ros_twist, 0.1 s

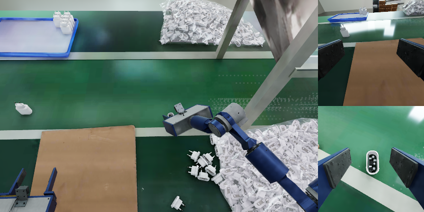R 630 -37 71, 58 30 -76, 46 -89 0, 63. L 389 408 139, 93 2 -37, 1 -100 -4, 86. Camera 200 57 842, 52 -4 -85, -4 -100 3

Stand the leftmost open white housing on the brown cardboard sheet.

right_twist: {linear: {x: 0.010, y: -0.007, z: -0.031}, angular: {x: 0.02, y: -0.02, z: -0.02}}
right_gripper: {position: 0.054}
left_twist: {linear: {x: 0.000, y: 0.000, z: 0.000}, angular: {x: 0.00, y: 0.00, z: 0.00}}
left_gripper: {position: 0.086}
